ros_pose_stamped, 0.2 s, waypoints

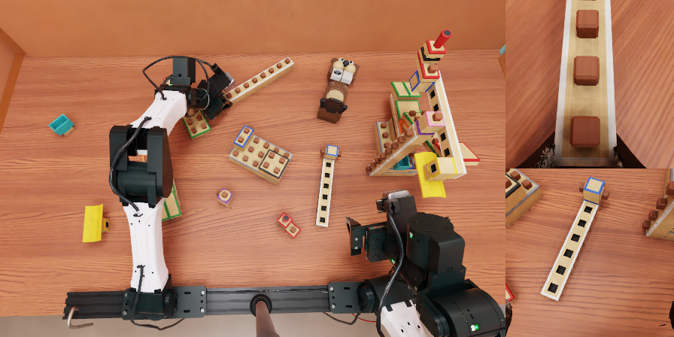R 163 -221 184, 67 10 -74, 15 -99 1, 96. L 566 104 18, 39 -59 -71, -83 -56 1, 31. Camera 60 34 796, 34 -1 -94, -3 -100 0
right_pose: {position: {x: 0.1634, y: -0.2211, z: 0.1841}, orientation: {x: -0.929, y: -0.072, z: -0.362, w: 0.025}}
right_gripper: {position: 0.0959}
left_pose: {position: {x: 0.5655, y: 0.1038, z: 0.0181}, orientation: {x: 0.817, y: -0.432, z: 0.335, w: 0.182}}
left_gripper: {position: 0.0311}

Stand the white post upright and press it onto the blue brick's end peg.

right_pose: {position: {x: 0.1616, y: -0.2175, z: 0.1903}, orientation: {x: -0.919, y: -0.106, z: -0.378, w: 0.025}}
left_pose: {position: {x: 0.5670, y: 0.1012, z: 0.0353}, orientation: {x: 0.811, y: -0.435, z: 0.345, w: 0.186}}
left_gripper: {position: 0.0000}
